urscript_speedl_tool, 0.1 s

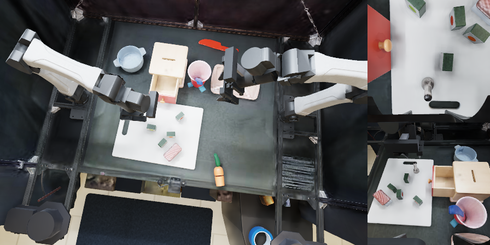R 133 699 283, -75 66 8, 11 1 99, 74. L -202 847 245, 23 97 -2, -12 0 -99, 51. Camera 954, 1 97 23, 100 -1 0

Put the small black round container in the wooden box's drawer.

speedl(in_tool([0.000, 0.000, 0.000, 0.00, 0.00, 0.00]), a=5) # right
rq_move(1) # right
speedl(in_tool([-0.016, -0.004, 0.052, 0.01, -0.03, 0.03]), a=5) # left
rq_move(78) # left
